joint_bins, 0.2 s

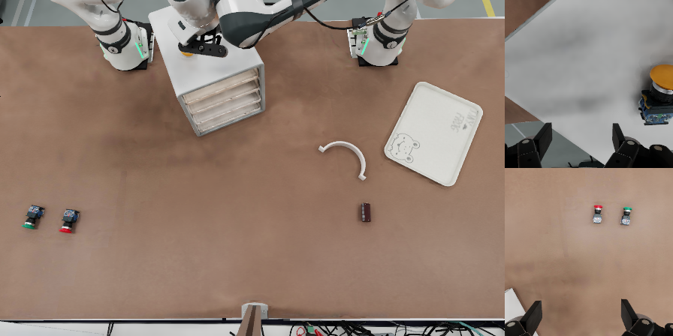R joints -2 -8 -3 -94 -1 88 -2, 515 -573 506, 2 -1 -100, -4 -100 1, 89. L joints -40 38 -38 -65 -4 82 -64, 192 -90 343, -49 7 -87, -16 -99 2, 70. Camera 867 25 1045, -33 -2 -94, 0 100 -3

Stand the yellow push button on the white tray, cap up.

128 128 128 128 128 128 128 254 117 140 129 148 130 132 131 202
